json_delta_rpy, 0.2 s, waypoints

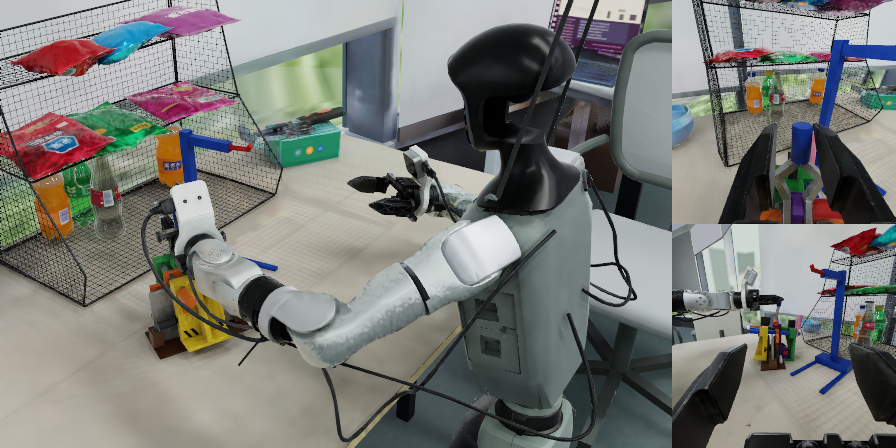R 298 -124 152, 55 80 24, 83 -56 -1, 81. L 453 154 196, 89 -46 0, -46 -89 3, 27. Camera -261 819 710, 48 -73 -49, -84 -55 0

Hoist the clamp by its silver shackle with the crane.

{"right": {"position": {"x": 0.1, "y": 0.1, "z": -0.2}, "grip": 1.00}, "left": {"position": {"x": -0.3, "y": -2.7, "z": -1.2}, "rotation": {"roll": 0.2, "pitch": 0.1, "yaw": -0.4}, "grip": 0.30}}
